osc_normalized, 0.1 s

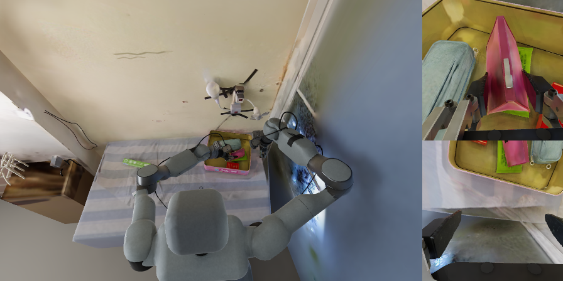R 532 -352 193, 21 1 -98, 98 3 21, 100. L 589 -234 43, 22 -73 -64, -96 -29 0, 38. Camera -108 -35 1357, 53 -3 -85, -8 -100 -1

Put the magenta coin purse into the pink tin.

[0.000, 0.000, 0.000, 0.000, 0.000, 0.000, -1.00, 0.000, -0.003, 0.002, -0.004, 0.000, 0.005, -0.17]
